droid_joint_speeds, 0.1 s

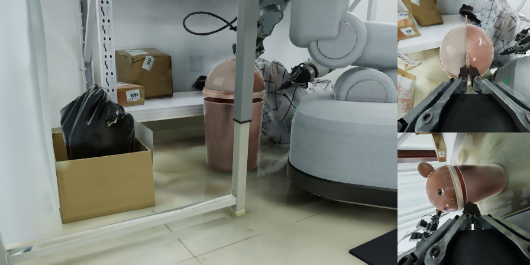R joints -86 15 -51 116 131 34 -49, 110 -153 275, 71 57 -41, -38 -19 -91, 0. L joints 109 -23 -22 -140 -30 18 12, 212 45 361, 34 -74 -58, -88 -47 8, 6. Camera -10 1095 415, 32 -92 -24, -94 -33 0

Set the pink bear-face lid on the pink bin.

[0.00, 0.00, 0.00, 0.00, 0.00, 0.00, 0.00, 1.00, -0.06, -0.05, 0.10, 0.07, 0.08, -0.04, 0.02, 1.00]
